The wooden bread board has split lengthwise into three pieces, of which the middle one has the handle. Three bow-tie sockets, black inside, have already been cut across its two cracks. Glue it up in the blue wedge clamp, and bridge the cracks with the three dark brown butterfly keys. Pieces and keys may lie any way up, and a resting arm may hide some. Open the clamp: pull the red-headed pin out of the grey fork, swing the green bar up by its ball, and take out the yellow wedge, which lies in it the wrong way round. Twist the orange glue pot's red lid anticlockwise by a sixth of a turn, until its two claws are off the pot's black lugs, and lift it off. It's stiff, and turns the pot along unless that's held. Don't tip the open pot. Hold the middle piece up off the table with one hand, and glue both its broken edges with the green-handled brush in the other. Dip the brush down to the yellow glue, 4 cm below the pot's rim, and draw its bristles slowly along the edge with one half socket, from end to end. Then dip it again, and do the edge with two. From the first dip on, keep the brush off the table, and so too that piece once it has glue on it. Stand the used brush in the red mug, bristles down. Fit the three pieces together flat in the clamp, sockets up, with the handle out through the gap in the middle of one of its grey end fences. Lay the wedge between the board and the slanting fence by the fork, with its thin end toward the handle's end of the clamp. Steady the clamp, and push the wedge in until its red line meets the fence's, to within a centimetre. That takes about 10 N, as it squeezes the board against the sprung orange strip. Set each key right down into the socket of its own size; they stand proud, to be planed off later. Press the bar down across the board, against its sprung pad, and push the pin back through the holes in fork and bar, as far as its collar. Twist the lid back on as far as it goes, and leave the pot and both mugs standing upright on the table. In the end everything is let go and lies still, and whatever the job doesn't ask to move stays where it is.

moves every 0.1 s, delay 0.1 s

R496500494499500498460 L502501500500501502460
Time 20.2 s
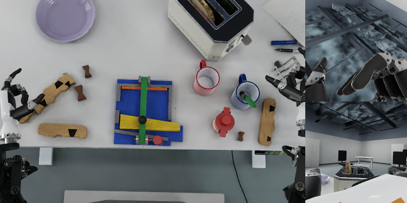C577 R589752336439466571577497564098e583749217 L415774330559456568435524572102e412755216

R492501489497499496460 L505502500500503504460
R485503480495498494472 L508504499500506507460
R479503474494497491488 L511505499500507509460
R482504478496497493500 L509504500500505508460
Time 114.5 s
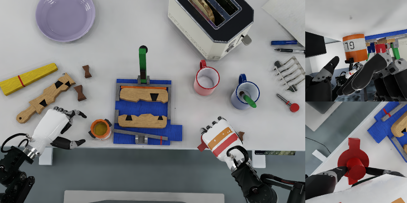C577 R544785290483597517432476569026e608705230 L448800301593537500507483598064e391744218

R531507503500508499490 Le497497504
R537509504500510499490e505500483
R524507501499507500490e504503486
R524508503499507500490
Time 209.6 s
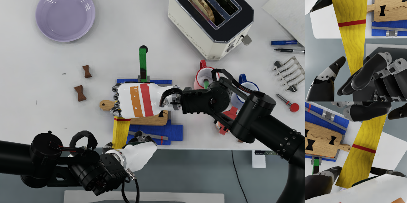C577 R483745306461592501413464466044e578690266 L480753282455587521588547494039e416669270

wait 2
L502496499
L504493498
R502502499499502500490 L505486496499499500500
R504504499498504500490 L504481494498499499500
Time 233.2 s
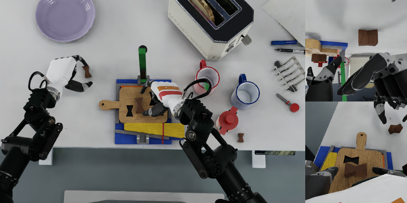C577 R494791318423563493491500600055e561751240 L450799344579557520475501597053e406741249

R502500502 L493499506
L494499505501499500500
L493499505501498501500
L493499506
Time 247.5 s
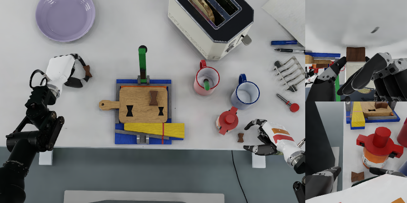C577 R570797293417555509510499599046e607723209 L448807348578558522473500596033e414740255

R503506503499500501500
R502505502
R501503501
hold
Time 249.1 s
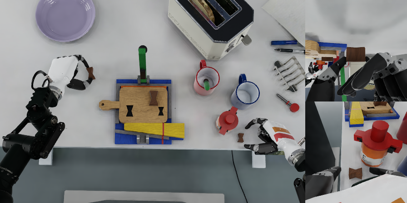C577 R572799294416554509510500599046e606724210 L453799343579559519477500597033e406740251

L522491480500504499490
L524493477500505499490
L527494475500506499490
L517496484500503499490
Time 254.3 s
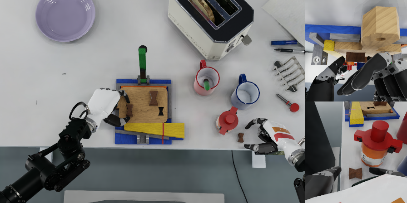C577 R571799294416554509510500599045e606725211 L482801315582558498500504600042e406746242

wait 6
R498504500 L499496500
R497509500 L497491500
R495514500 L495485502499499499500
R494517501 L495480504498498497500
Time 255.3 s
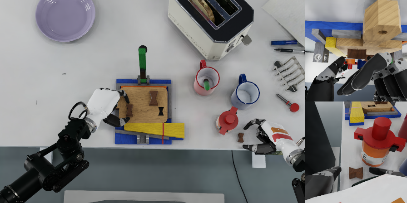C577 R571802294416554508510500599045e605726211 L481799315582558497500505600043e405745242

R495513501 L496479508495496494496
R497508501 L497480511493495492500
R499504501501500501460 L499484514492493490500
R500501500500500501460 L500488515490492488500
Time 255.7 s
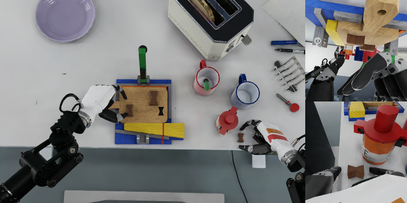C577 R569807294416554509510500599035e603729212 L480792317587549497495515599043e404744243

R501500500500500500481 L501490515489492488500
R501500500500500500481 L501489516490492488500
R501500500500500500481 L501489516490492488500
L500490515489492488500
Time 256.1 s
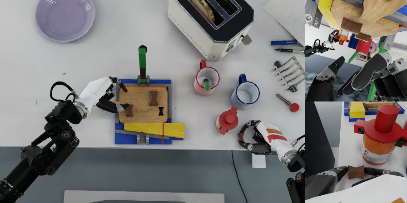C577 R569807294416553508510500600024e603730212 L481788322595533501488533594043e407744245

L501490515489492488500
L501490515490491488500
L501490515490491488500
L501490514489492488500
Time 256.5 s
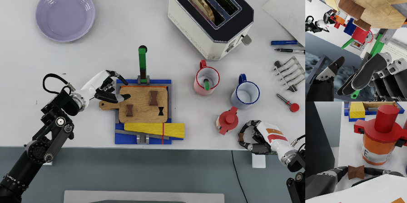C577 R569807294416553508510500600024e603730212 L482785328598516508484550585043e411745247

L501490515489492488500
L501490515490492488500
L501490515490492487500e502492512
L501490514489492487500e500490513
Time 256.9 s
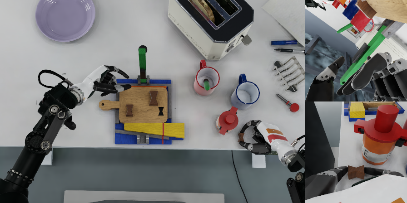C577 R569807294416553508510500600024e603730212 L483781333598500519486567573043e415744250

L499492515489492490500
L501491514489492489500
L502489515490492488500
L501490515489492488500e502491511
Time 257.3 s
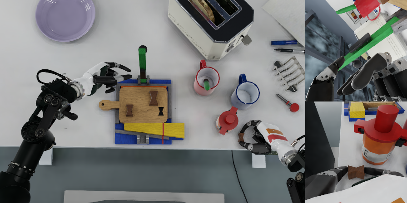C577 R569807294416553508510500600024e603730212 L484778338594488531491580559043e416741254

L501490514490492488500e499489511
L499494511492494492500
L499495509494495494500
L501494508495495494500
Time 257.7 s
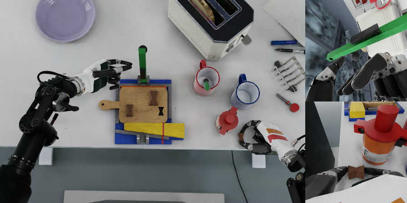C577 R569807294416553508510500600024e603730212 L484775342588479542499589546043e418738258

L501494508495496494500
L500494508495496494500e497490508
L500495506497497496500e493490508
L498499504498498499500
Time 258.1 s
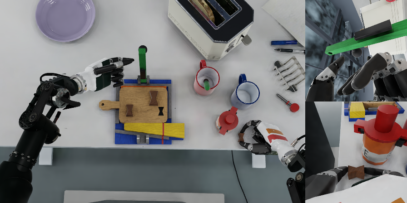C577 R569807294416553508510500600024e603730212 L485772345583475549505592539043e419737260

L499497505497498497500
L499498504498498498500
L500497502
L501498501e498496502
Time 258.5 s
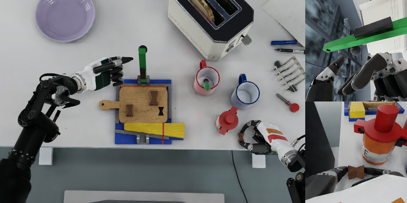C577 R569807294416553508510500600024e603730212 L485772346582475552506593536043e418735261

Le498496503
L499499502
L498499502
hold
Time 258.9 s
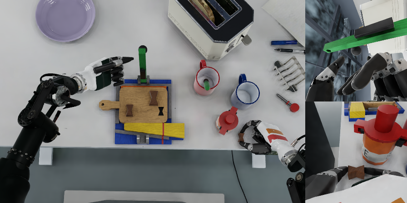C577 R569807294416553508510500600024e603730212 L485772346582474552506593536043e417735261

hold
hold
hold
hold
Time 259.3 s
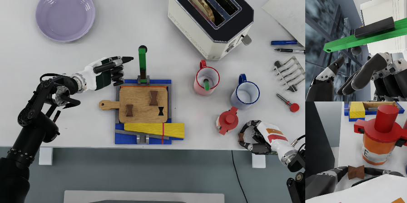C577 R569807294416553508510500600024e603730212 L485772346581474552506593536043e417735261

R500496500
R500493500
R496484497
R492476493
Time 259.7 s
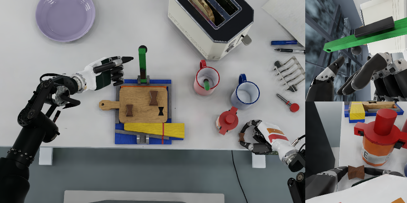C577 R569805294416553508510500600024e604728211 L485772346581474552506593536043e417735261

R483471487500500498490
R476469484
R470474486501500499490
R469481490
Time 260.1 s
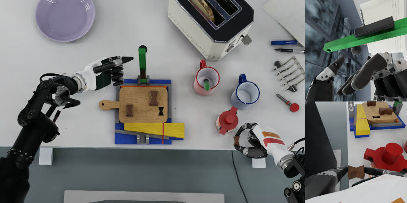C577 R561793289417555509511500599024e607721206 L485772346581474552506593536042e417735261

R469484491501500499490
R468487498
R466491503501500499490
R464491506
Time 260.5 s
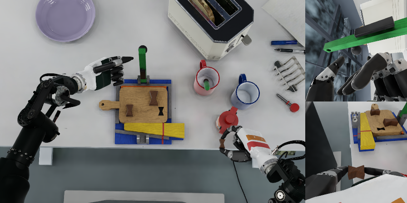C577 R549788287419557510511499599024e607721205 L485772346581474552506593536042e417735261

R464493510
R465497514501499500490
R465498515
R466500518
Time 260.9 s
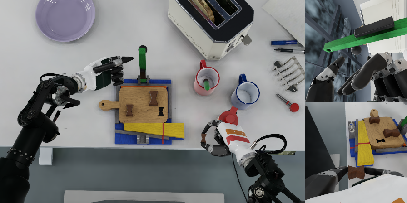C577 R535787292419558510511498599024e603730211 L485772346581474552506593536042e417735261

R468504520501498501490
R469505521
R471507522500498502490
R471508522500497502490
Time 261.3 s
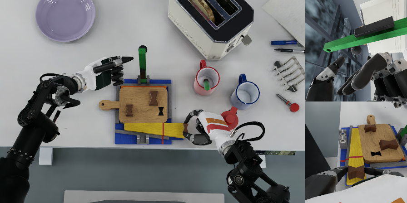C577 R523789300419558509509498600024e595738221 L485772346581474552506593536042e417735261

R474508521500497502490
R483504514
R487505512
R487507512500498501490
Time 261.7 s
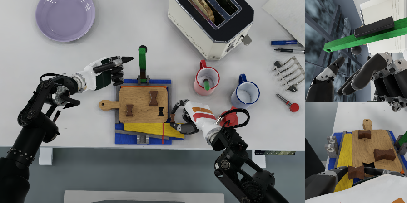C577 R515793307417556506506499600024e588742229 L485772346581474552506593536042e417735261

R486505511500498502490
R490504510500499501490
R491503507500499501490
R494502505
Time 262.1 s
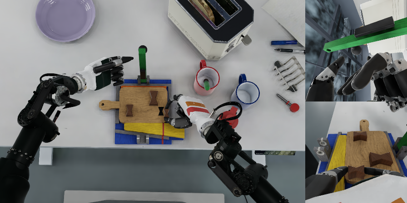C577 R511795311416555504504499600024e583744233 L485772346581474552506593536042e417735261

R495502504500499501490
R494502505
R494502505499499501490
R494502505
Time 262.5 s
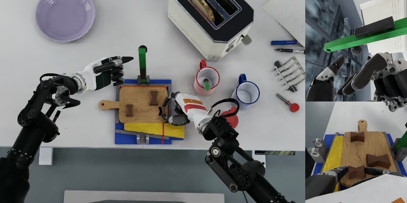C577 R509796313416554503503500600024e581744235 L485772346581474552506593536042e417735261

R495502504
R496500502
R498499501
hold
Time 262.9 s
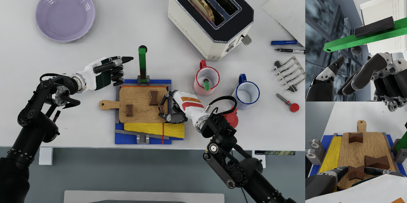C577 R508797314416554502503500600024e580745236 L485772346581474552506593536042e417735261

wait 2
R499502500500499498490
R499504499500500494490
R499505499500500496490
R497502499
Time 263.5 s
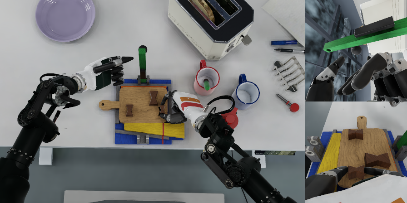C577 R508798314418557502502500600024e579745237 L485772346581474552506593536042e417735261

R501504500
R500504500
R500503500
R501502500
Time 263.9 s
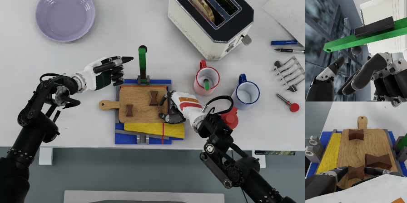C577 R507799314418557501502500600024e579745237 L485772346581474552506593536042e417735261

hold
hold
R501503500
R501505500
R501506500
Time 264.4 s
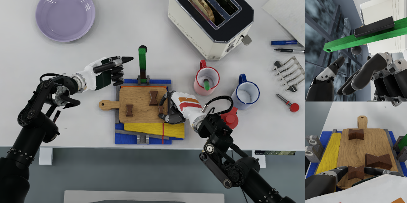C577 R507800314418557501502500600024e579745237 L485772346581474552506593536042e417735261

R501505500
R501503500500501499521
R501502500500501499521
R501501500500500500516
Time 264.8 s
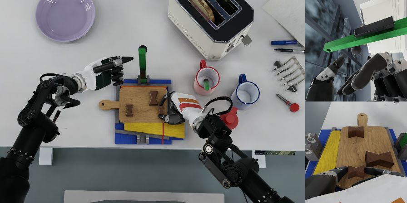C577 R507801314418558502502500600028e578745237 L485772346581474552506593536042e417735261

R500500499500500500505
hold
hold
hold
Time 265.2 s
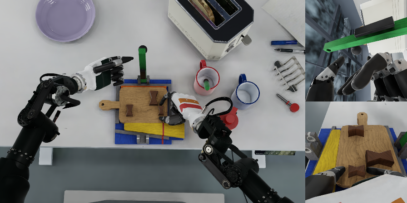C577 R507802314418558502503500600034e578745237 L485772346581474552506593536042e418735261

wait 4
R501495500 L506497505
R503491500 L512495509
R503485499501498499500 L511496505
R503482497503497498500 L504499501
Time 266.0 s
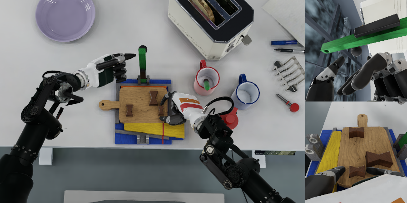C577 R508799314419558502502500600034e580745237 L487771348581474552506593536042e420733263

R501484495507494495463 Le496493504
R499490491509492493463 Le495492505
R496496489510491491493 L499502499
R495500488512490490500
